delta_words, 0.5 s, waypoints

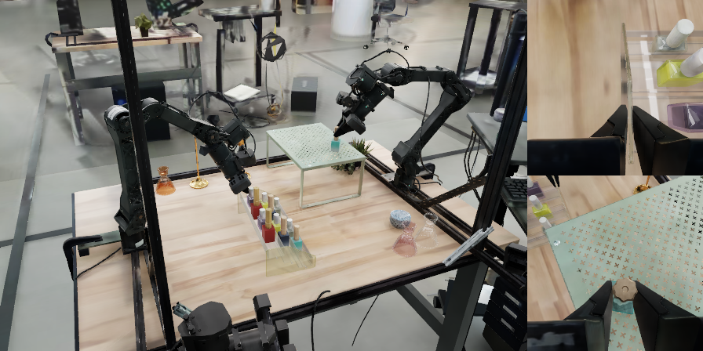R 235 557 1309, -64 77 5, 9 0 100, 15. L -56 705 1193, 48 87 13, 29 -1 -96, 4. Camera 789, 0 48 88, 100 0 0

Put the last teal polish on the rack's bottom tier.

R left 52 up 10 near 88 ccw 10 close 15 L tipaway 0 close 4
